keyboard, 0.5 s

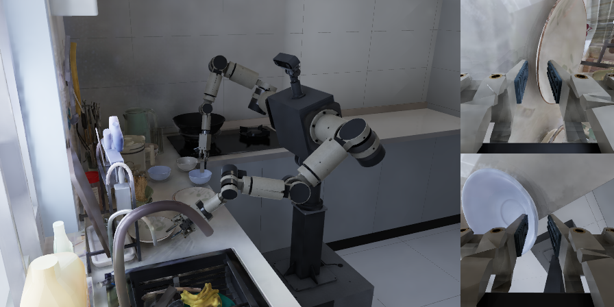R -139 787 1919, -7 95 -30, 21 31 93, 24. L -216 796 1321, -69 67 29, -62 -75 26, 24. Base. Camera 832, 0 34 94, 100 0 0

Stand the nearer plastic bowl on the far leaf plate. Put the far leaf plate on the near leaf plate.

R> f2 s1 L> a3 f2 z2
